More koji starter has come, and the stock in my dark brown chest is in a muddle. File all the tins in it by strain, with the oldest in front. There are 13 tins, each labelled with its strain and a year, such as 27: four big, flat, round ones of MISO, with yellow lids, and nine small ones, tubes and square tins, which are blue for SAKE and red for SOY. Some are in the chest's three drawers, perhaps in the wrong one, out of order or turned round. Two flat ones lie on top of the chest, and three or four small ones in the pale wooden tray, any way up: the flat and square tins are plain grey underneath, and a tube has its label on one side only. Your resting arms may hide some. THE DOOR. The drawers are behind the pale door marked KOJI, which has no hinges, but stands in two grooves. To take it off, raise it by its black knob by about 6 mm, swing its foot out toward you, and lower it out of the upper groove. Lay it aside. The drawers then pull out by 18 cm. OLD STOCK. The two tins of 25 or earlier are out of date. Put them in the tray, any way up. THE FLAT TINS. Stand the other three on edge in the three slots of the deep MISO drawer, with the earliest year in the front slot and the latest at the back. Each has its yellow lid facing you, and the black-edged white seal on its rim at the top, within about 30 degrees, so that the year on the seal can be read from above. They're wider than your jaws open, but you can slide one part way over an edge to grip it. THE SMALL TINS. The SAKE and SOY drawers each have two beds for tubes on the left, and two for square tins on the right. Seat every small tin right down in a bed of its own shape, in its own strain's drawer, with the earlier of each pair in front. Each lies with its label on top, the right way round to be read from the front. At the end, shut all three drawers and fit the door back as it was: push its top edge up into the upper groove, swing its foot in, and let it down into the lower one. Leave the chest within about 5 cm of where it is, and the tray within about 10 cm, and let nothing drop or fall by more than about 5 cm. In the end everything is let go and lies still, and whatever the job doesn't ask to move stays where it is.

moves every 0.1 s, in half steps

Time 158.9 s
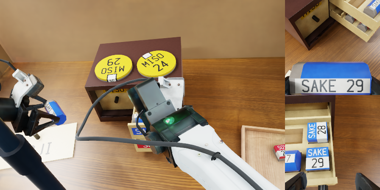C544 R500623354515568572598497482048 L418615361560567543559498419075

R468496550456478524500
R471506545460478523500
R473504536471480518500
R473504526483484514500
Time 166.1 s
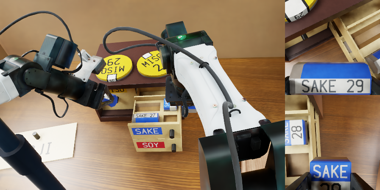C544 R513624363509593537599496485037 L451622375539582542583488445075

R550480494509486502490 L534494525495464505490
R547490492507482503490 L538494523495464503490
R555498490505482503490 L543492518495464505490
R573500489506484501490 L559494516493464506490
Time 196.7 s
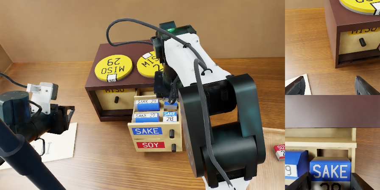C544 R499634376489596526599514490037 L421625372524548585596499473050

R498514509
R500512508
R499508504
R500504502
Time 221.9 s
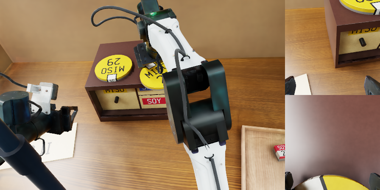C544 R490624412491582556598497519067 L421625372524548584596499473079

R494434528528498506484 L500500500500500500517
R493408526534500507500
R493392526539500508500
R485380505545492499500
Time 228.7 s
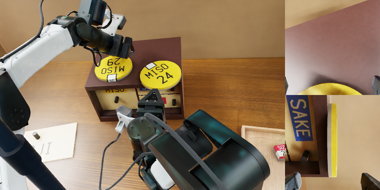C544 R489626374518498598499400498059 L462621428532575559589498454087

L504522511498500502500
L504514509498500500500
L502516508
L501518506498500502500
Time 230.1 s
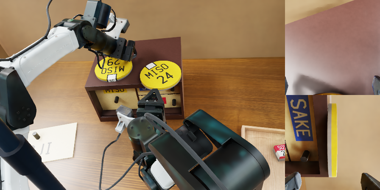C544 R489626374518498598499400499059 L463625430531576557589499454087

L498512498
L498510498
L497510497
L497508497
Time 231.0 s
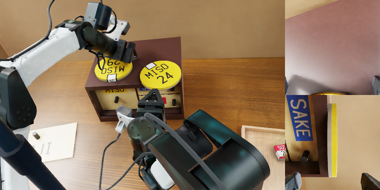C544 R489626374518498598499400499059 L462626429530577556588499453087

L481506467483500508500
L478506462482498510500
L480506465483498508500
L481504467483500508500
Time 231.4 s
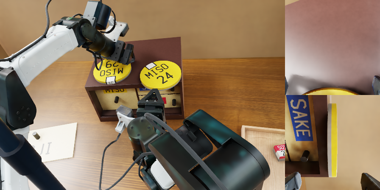C544 R489626374518498598499400499059 L460626426528581551588499453087

L481504467483500508500
L483504469485500507500
L484504475489498506500
L484502475489498506500
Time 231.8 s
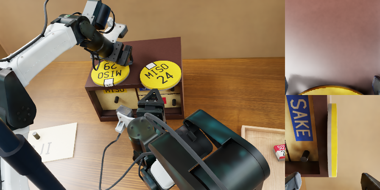C544 R489626374518498598499400499059 L459627423526584547588499453087

L484500471487498507500
L483496469485500507500
L487496476489500504500
L493496487494500501500
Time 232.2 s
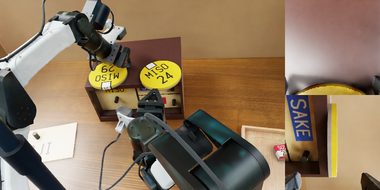C544 R489626374518498598499400499059 L457627420523587542588499453087

L497496495
L495496495
L495498495
L495498495
L497496495
L497496497
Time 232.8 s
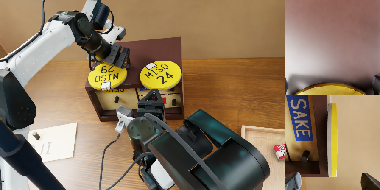C544 R489626374518498598499400499059 L457627419523588541588499453087

hold
hold
hold
hold
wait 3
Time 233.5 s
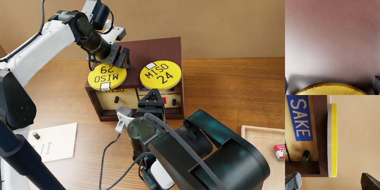C544 R489626374518498598499400499059 L456627418523588541588499453087

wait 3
L499500494
L495502487
L493502487
L490502482
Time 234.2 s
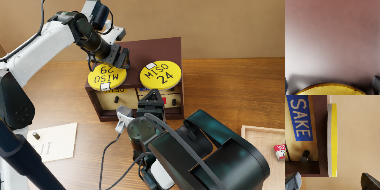C544 R489626374518498598499400499059 L456627418523588542588499453087

L489502476
L489502476
L487502476
L487502476
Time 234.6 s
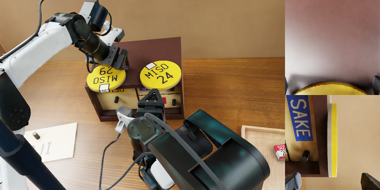C544 R489626374518498598499400499059 L456626416523588542588499453087

L489502478
L492502481
L493502485
L493502487
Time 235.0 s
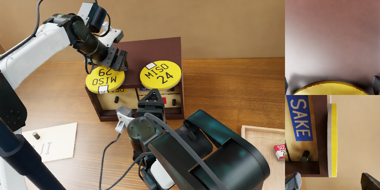C544 R489626374518498598499400499059 L455626415523588541588499453087

L494504491
L497504495
L497504497
L498504498
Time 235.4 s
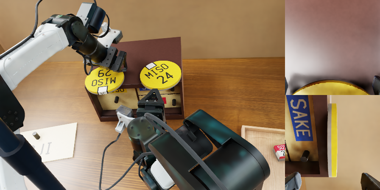C544 R489626374518498598499400499059 L454626414523588541588499453087

hold
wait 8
R500498518500504500500
R501498535500508498500
R502496540502508500500
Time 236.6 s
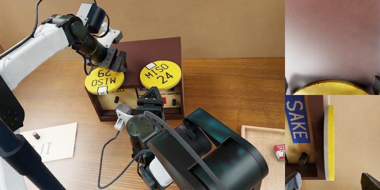C544 R489625376519498598499400498059 L454626414523588541588499453087

R504502540500506498500
R506506536
R505504534
R501506526
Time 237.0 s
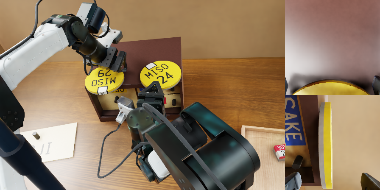C544 R490625380522497598500400497059 L454626414523588541588499453087

R499508525
R498508527
R500508531
R500508531
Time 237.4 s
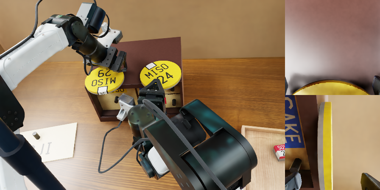C544 R491625382522497597499400497059 L454626414523588541588499453087

R499508525
R496508519
R495508515
R497508515
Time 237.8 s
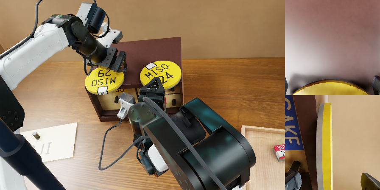C544 R491625384522497598499400497059 L454626414523588541588499453087

R497508513
R499508513
R498508509
R499504506
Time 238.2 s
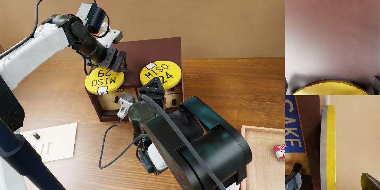C544 R491626385522498598499400498059 L454626414523588541588499453087

hold
hold
hold
R500502500500500500460
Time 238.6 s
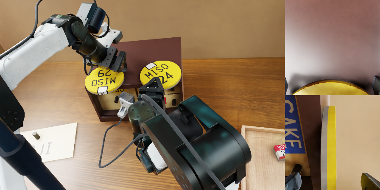C544 R491626385521498598499400498048 L454626414523588541588499453087

R500502500500500500460
R500500500500500500463
R500498500500500500481
R500498500500500500490
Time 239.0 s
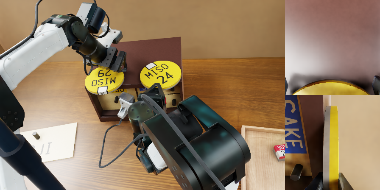C544 R491626385521498598498400499012 L454626414523588541588499453087

R500498500500500500490
R500498500500500500490
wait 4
R502482498 L507480513509500496470
R501466496 L513458524520498490470
R500500500 L500500500500500500484
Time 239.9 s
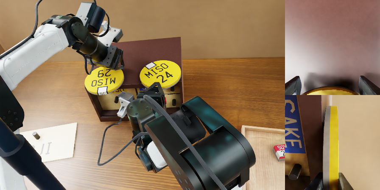C544 R491625386521500598497400501012 L455626416525586544588499453059

R500500500500500500490 L500500500500500500500
R500506500 L500494500
L500494500
L500494500
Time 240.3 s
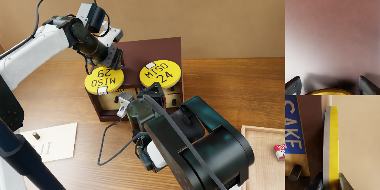C544 R490626386521500598497400501012 L455626416525586544588499453058

L500494500
R502484498 L504478509507500496500
R501470496 L508462517515500493500
R499446488 L511442522522500489500
R499426478 L514420526529500484500
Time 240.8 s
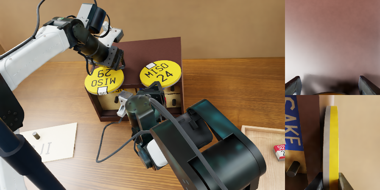C544 R491624385521505598494400506012 L456626417525585546588499453058

R498430482509500504490 L511406524529500484500
R496440491514500507490 L508398519529500484500
R493464497509500506490 L507394515529500484500
R493478497507500505490 L509396514529500484500
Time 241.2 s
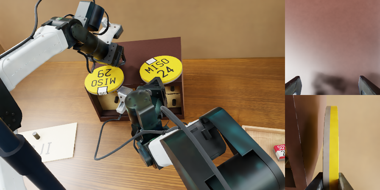C544 R492619384521503598495400504012 L457623419528582550588499453058

R493476497507500505490 L506402511526500486500
R493474497509500504490 L506410511524500487500
R493474497507500505490 L505410513524500487500
R495478497507502505490 L505406513526500486500
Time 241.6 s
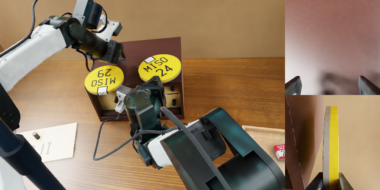C544 R491617383521501598496400502012 L457621419529580552588499453058

R500486498 L504408511524500487500
L504410509524500487500
L504414509522500487500
L504418507520500490500
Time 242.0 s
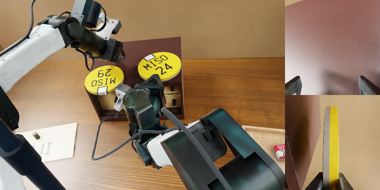C544 R491616383522500598497400501012 L457619420530579554588499453058

L504420507520500490500
L504420507520500490500
L504426507518500490500
L504444507515500493500
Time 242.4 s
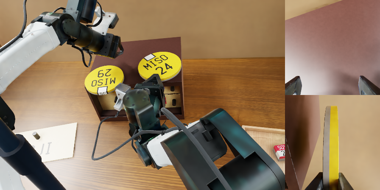C544 R491615383522500598497400501012 L457612420532574559588499453058

L504468507509500496500
L503490503
hold
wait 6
R525498493497512503490 L498498472502494489500
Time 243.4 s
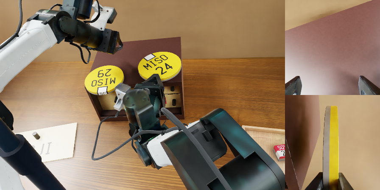C544 R491616383522500597497400501012 L458608421534571562588499453058

R550492483493524506490 L496492442504486479500
R561484479494528509490 L489498421497484478500
R577470469501538514490 L488498415497480474500
R586472461502542518490 L484510417498474470500
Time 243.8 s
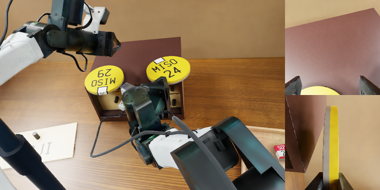C544 R497616379533508594498400509012 L458603410540561568590489457058

R578482465501540514490 L485524432493476475500
R583486460501542516490 L484528436491476475500
R586492453501544516490 L483528440492474473500
R582490454503542516490 L484532442493476477500
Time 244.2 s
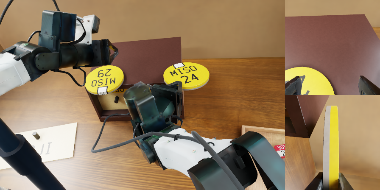C544 R508617373549514586503401514012 L457602400543554573591476465058

R581492450506542517490 L482528445495474475500
R582500444505544515490 L482530446495474475500
R578500445507542515490 L481536451493474477500
R575502441509542514490 L480536455493474477500
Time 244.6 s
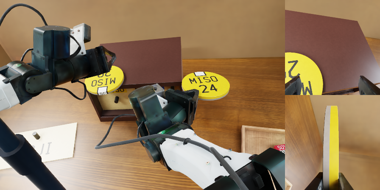C544 R518620365563520575510402518012 L457601391543545578589463472058

R577506437507544515490 L481538457493474477500
R578508434509544514490 L481538457495474477500
R574508435514544516490 L481538459495474477500
R570510434515542515490 L478540464495474477500
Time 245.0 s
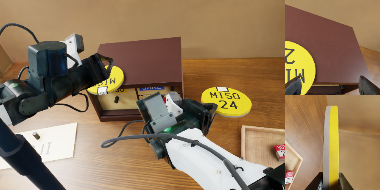C544 R527624356573526563516404522012 L456600385543537582585452478058

R567514433515542513490 L479542468493472477500
R553504450519534510490 L479544478493478485500
R551506450518534508490 L481544479495478485500
R553514440511534506490 L481544477496476482500
